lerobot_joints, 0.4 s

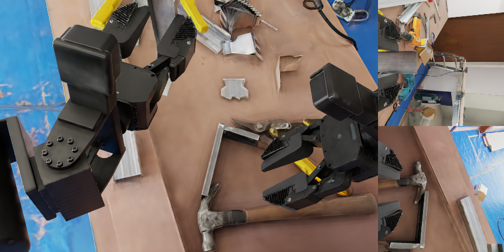R joints -29 -71 10 -145 -92 74 14, 275 -115 110, 8 65 -76, 92 -34 -19, 36. L joints -90 57 -90 -139 92 6 46, 483 -16 272, 81 -57 -17, -58 -82 0, 36. Camera 150 48 678, 39 -12 -91, -29 -96 0
{"right_j1.pos": -28.9, "right_j2.pos": -70.6, "right_j3.pos": 10.1, "right_j4.pos": -144.7, "right_j5.pos": -91.8, "right_j6.pos": 73.9, "right_j7.pos": 14.1, "right_grip.pos": 44, "left_j1.pos": -90.3, "left_j2.pos": 56.7, "left_j3.pos": -89.9, "left_j4.pos": -138.5, "left_j5.pos": 92.3, "left_j6.pos": 6.0, "left_j7.pos": 46.1, "left_grip.pos": 43}

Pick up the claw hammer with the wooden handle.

{"right_j1.pos": -40.0, "right_j2.pos": -73.0, "right_j3.pos": 18.7, "right_j4.pos": -150.4, "right_j5.pos": -90.9, "right_j6.pos": 75.7, "right_j7.pos": 13.7, "right_grip.pos": 43, "left_j1.pos": -90.3, "left_j2.pos": 56.7, "left_j3.pos": -89.9, "left_j4.pos": -138.5, "left_j5.pos": 92.3, "left_j6.pos": 6.0, "left_j7.pos": 46.1, "left_grip.pos": 0}
